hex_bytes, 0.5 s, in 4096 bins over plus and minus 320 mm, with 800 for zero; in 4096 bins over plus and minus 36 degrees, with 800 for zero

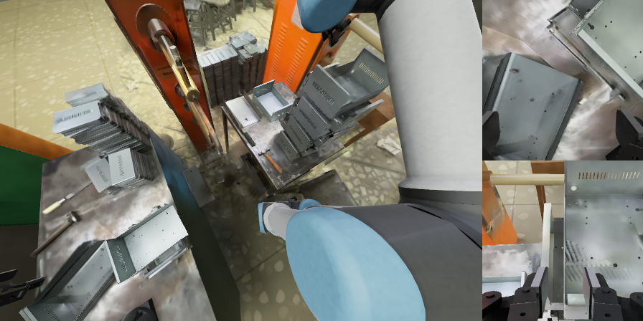R 265 239 495, 59 75 29, 45 0 -90, 28. L -595 466 -166, 1 100 1, 99 -1 -16, 85. Camera 792, 0 93 37, 100 0 0

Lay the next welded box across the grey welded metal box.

82B7CA9818287EA7F3AC7800800800800800800000
